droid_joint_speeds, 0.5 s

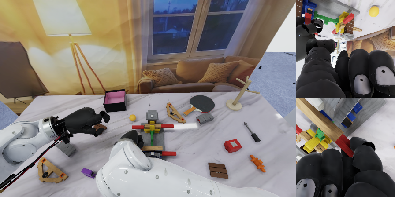R joints -57 -81 19 -97 -91 28 73, 399 52 106, 1 -25 -97, -100 1 -2, 11, tips -50 -119 188, -39 -137 194, -50 -116 104, -25 -109 113, -14 -106 107. L joints 78 -36 -62 -89 40 -43 10, 451 168 198, -3 -76 -65, 86 -36 38, 20, tips -18 123 206, -7 139 204, -23 116 122, -2 109 119, 11 106 112. Camera 164 -9 619, 72 1 -69, 0 -100 -2

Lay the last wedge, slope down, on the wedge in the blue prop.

[-0.02, -0.01, -0.01, 0.05, 0.00, 0.02, -0.06, 1.00, 0.000, 0.000, 0.000, 0.000, 0.000, 0.000, 0.000, 0.000, 0.000, 0.000, 0.000, 0.000, 0.000, 0.000, 0.000, 0.00, 0.00, 0.00, 0.00, 0.00, 0.00, 0.00, 0.76, 0.000, 0.000, 0.000, 0.000, 0.000, 0.000, 0.000, 0.000, 0.000, 0.000, 0.000, 0.000, 0.000, 0.000, 0.000]
